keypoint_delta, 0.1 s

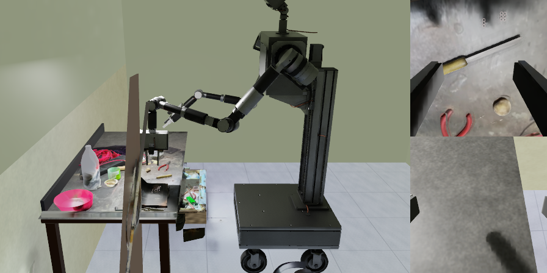R -260 808 2452, -74 67 1, 1 0 100, 82. L -256 780 1762, -4 100 2, -100 -4 0, 45. Base. Camera 881, 0 34 94, 100 0 0

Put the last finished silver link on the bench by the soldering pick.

done
